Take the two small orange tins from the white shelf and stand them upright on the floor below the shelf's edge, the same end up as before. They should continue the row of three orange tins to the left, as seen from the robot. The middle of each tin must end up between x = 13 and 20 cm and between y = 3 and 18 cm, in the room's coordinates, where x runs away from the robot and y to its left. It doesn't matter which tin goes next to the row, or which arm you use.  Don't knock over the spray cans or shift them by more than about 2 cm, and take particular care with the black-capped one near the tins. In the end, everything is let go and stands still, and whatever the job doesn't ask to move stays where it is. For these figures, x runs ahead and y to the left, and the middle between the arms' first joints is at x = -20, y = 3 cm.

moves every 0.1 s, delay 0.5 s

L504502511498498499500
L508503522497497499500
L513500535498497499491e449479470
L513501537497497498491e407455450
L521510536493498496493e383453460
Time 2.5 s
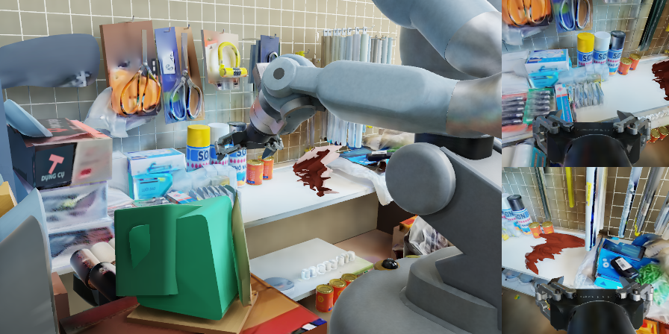C514 R624558578436561547559500581104e706518457 L493560481469562573593502538104e588522373

L524513537493497496492e383471488
L524512538493497496493e392490513
L522509539493497497495e406508533
L514502527496500499500e442508528
L511499527498500499493
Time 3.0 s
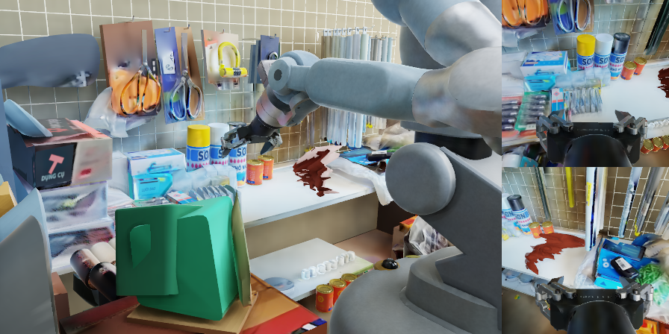C514 R624558578436561547559500581104e706518457 L495560494465565567589502545096e565517368

L510503530497496498493
L513503539497497497495e460531557
L508500527e468513539
L506499526499498500494
L509504530497496498494
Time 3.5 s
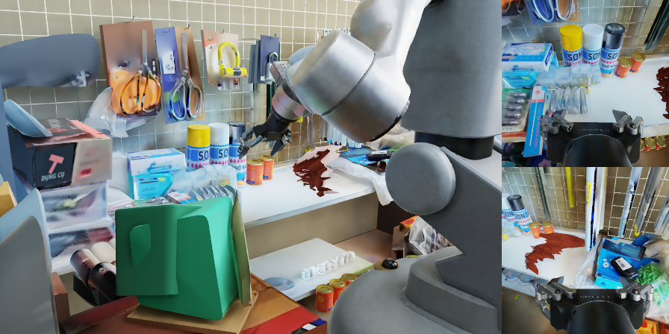C514 R624558578436561547559500581104e706518457 L502564507464573559587502550089e528515374

L514504538497496496495e490530562
L505501525498497499500
L507502526499498500494
L509505530498496499495e495513547
L512506536498495497500e446472560
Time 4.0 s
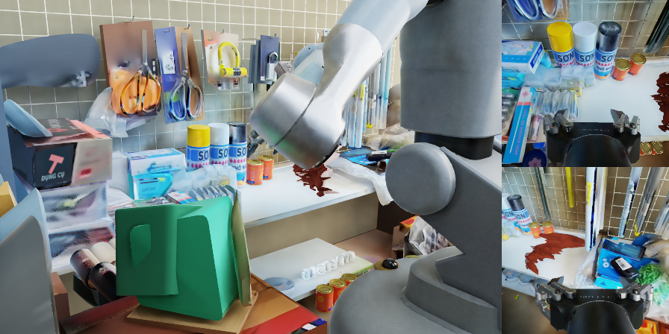C514 R624558578436561547559500581104e706518457 L508567523464578551583501556079e517529398

L504502524499497499500
L495500522498497504495e442442551
L507505529499495501495e450439567
L501502536499495503500
L499500525499497502500
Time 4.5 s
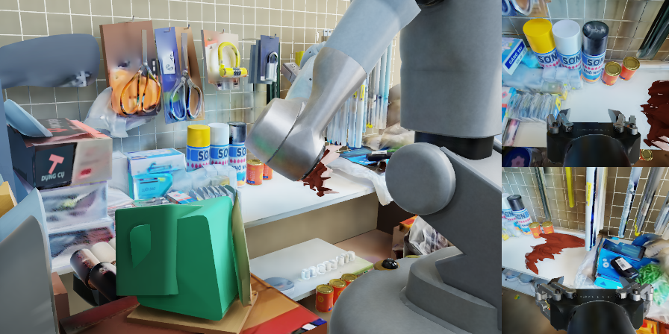C514 R624558578436561547559500581104e706518457 L514569536464581546579499562073e512536421

L500502524500496502500e494474542
L503506529501494502500
L504504537501494503500
L501504522500495502500e503477539
L499503523502495504500e507479538
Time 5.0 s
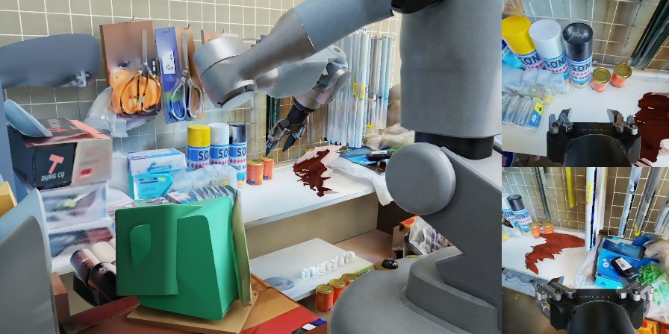C514 R624558578436561547559500581104e706518457 L517570550461582542573500568069e489512450

L501506530502493505500
L504506536503492505500
L499504523502494503500e514483534
L498504519501494504500e515487529
L498503523502494505500
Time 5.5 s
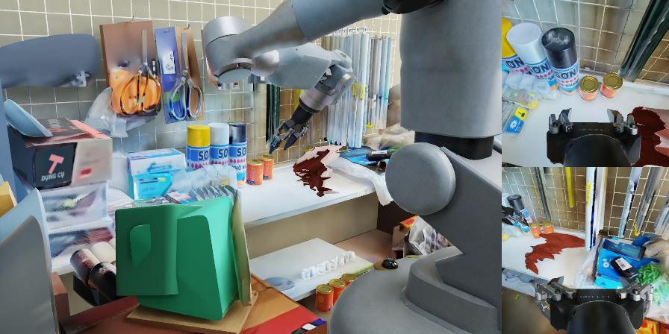C514 R624558578436561547559500581104e706518457 L519573563455580539566500575069e490501472

L502504524502495504500
L498504518501494503500e518492523
L499503514501496503500
L498500510501498502500
L499502506501498501500
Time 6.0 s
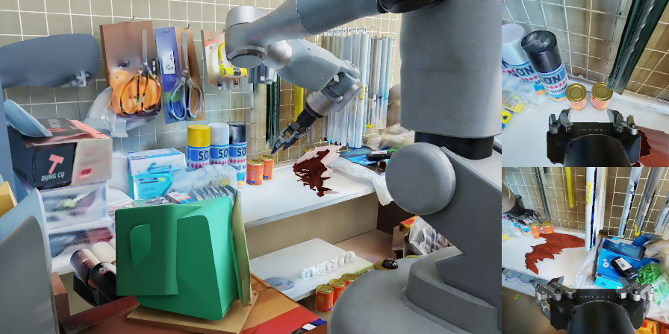C514 R624558578436561547559500581104e706518457 L522575576446576537557501582069e499495490

L500502507501498501500e509491511
L501502507500498501500e510489513
L498499508501498502500
L498500507
L500501506500499502500
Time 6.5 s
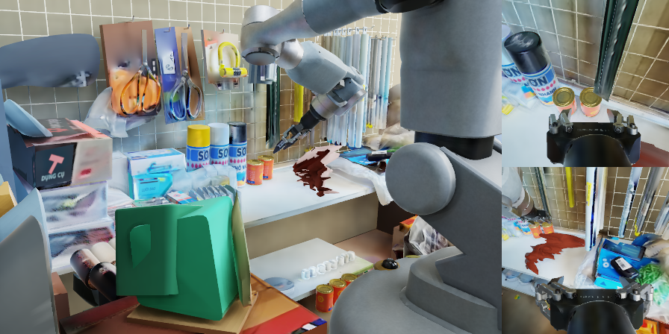C514 R624558578436561547559500581104e706518457 L522576584440572535551501586069e507494499

L500502505500498502500
L501502503
L499502500e502494504
Le501493503
L499499501
